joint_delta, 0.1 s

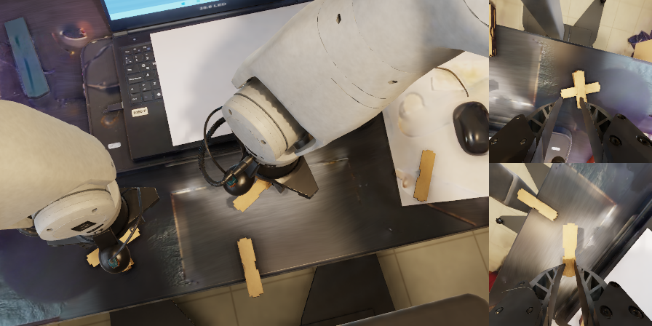R joints -144 97 114 -111 72 12 20, 313 -46 78, 0 0 -100, 85 52 0, 20. L joints 145 76 -100 -121 -6 -2 -16, 287 183 58, 0 0 -100, -20 98 0, 35. Camera 102 39 817, 31 -7 -95, -23 -97 0

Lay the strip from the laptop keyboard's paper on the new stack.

R506515507478465488488494 L504491512511501495504501
